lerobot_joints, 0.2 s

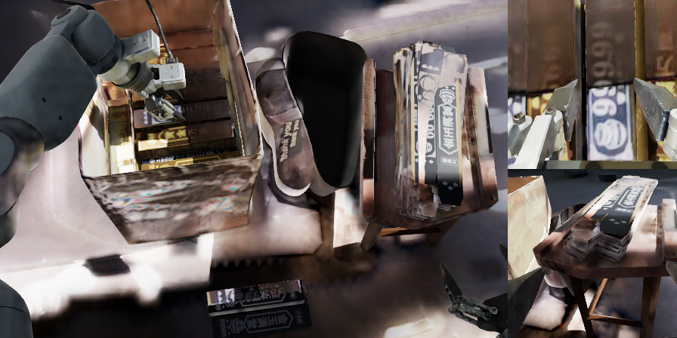R joints -125 72 61 123 31 7 -30, 297 -335 382, 93 24 -26, 25 -97 -2, 101. L joints -12 -71 75 -28 -39 2 62, 664 137 238, 6 -42 -91, -100 -9 -3, 47. Camera 99 15 1215, 40 -2 -92, -5 -100 0
{"right_j1.pos": -124.7, "right_j2.pos": 72.5, "right_j3.pos": 61.5, "right_j4.pos": 122.7, "right_j5.pos": 31.1, "right_j6.pos": 7.3, "right_j7.pos": -29.6, "right_grip.pos": 100, "left_j1.pos": -12.3, "left_j2.pos": -71.1, "left_j3.pos": 75.2, "left_j4.pos": -27.8, "left_j5.pos": -39.1, "left_j6.pos": 1.8, "left_j7.pos": 62.1, "left_grip.pos": 46}

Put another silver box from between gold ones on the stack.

{"right_j1.pos": -124.7, "right_j2.pos": 72.5, "right_j3.pos": 61.5, "right_j4.pos": 122.7, "right_j5.pos": 31.1, "right_j6.pos": 7.3, "right_j7.pos": -29.6, "right_grip.pos": 100, "left_j1.pos": -11.9, "left_j2.pos": -71.2, "left_j3.pos": 75.3, "left_j4.pos": -27.6, "left_j5.pos": -39.2, "left_j6.pos": 1.6, "left_j7.pos": 62.0, "left_grip.pos": 46}
